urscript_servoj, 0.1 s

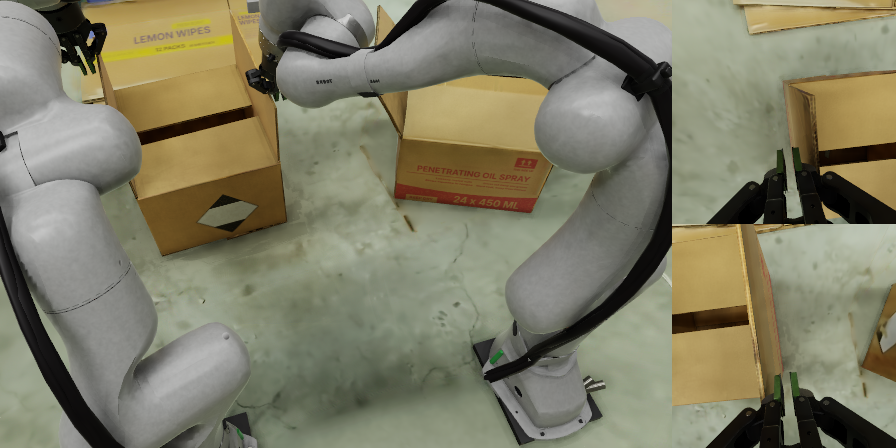R joints 8 2 28 -113 -14 133 42, 538 30 341, 35 5 -94, 6 -100 -3, 12. L joints 20 31 -21 -68 9 103 -2, 727 386 340, 8 -3 -100, 7 -100 4, 12. Camera -310 171 1091, 56 -17 -81, -29 -96 0
servoj([0.1331, 0.0374, 0.4886, -1.9787, -0.2504, 2.3195, 0.7343]) # right
rq_move(220) # right
servoj([0.3461, 0.5439, -0.3618, -1.1942, 0.1576, 1.7917, -0.0304]) # left
rq_move(221) # left

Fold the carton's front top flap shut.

servoj([0.1384, 0.0998, 0.4928, -1.8884, -0.1913, 2.2710, 0.6953]) # right
rq_move(211) # right
servoj([0.3662, 0.4963, -0.3784, -1.2651, 0.1009, 1.8169, -0.0258]) # left
rq_move(209) # left
